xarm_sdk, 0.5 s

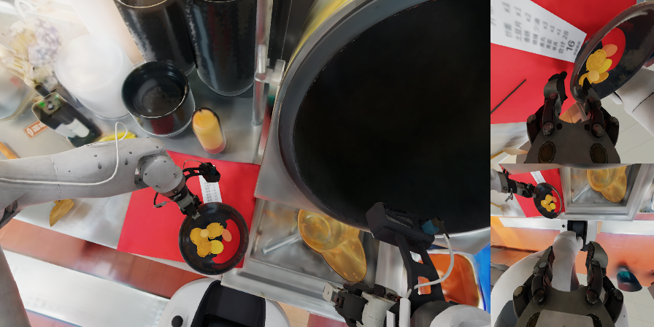R 243 -139 444, 9 21 -97, -1 -98 -21, 62. L 331 190 52, -25 -34 -90, -54 -73 43, 29. Camera 256 17 872, 30 9 -95, 27 -96 0
right.set_servo_cartesian([242.6, -138.6, 443.7, -167.9, -4.9, -1.7])
right.set_gripper_position(436)
left.set_servo_cartesian([331.4, 189.7, 51.8, 154.8, 0.0, -36.5])
left.set_gripper_position(201)

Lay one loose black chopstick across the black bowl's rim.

right.set_servo_cartesian([242.6, -138.7, 443.7, -167.9, -4.8, -1.6])
right.set_gripper_position(437)
left.set_servo_cartesian([345.1, 210.1, 95.0, 155.0, -1.2, -37.4])
left.set_gripper_position(210)
